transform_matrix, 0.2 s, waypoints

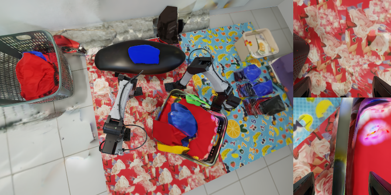R -254 -430 355, -38 -29 -88, -78 61 13, 61. L -323 313 450, -34 -9 -93, 13 98 -14, 69. Camera -214 241 1160, 15 -16 -98, -17 -98 13
right matrix: -0.500 -0.780 -0.376 -0.254 -0.734 0.612 -0.292 -0.430 0.459 0.130 -0.879 0.355; gripper: 0.061
left matrix: -0.930 0.129 -0.343 -0.323 0.171 0.981 -0.093 0.313 0.324 -0.145 -0.935 0.450; gripper: 0.069

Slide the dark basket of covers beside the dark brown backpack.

right matrix: -0.498 -0.772 -0.395 -0.256 -0.726 0.620 -0.296 -0.438 0.474 0.140 -0.869 0.324; gripper: 0.059
left matrix: -0.931 0.130 -0.342 -0.323 0.171 0.981 -0.093 0.313 0.324 -0.145 -0.935 0.450
